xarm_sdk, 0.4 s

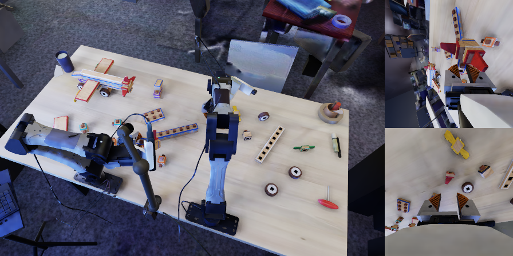R 386 -140 83, 5 2 -100, -35 -94 -4, 57. L 169 127 121, 77 -3 -63, -63 -19 -76, 31. Camera -246 -248 1037, 51 17 -85, 32 -95 0
right.set_servo_cartesian([385.8, -140.2, 82.6, -177.9, -2.1, -20.7])
right.set_gripper_position(504)
left.set_servo_cartesian([169.1, 126.9, 121.3, -130.0, -9.5, -84.3])
left.set_gripper_position(270)

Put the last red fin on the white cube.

right.set_servo_cartesian([422.9, -157.3, 67.1, -180.1, -8.1, -28.2])
right.set_gripper_position(512)
left.set_servo_cartesian([169.0, 127.2, 121.3, -130.0, -9.5, -84.3])
left.set_gripper_position(0)
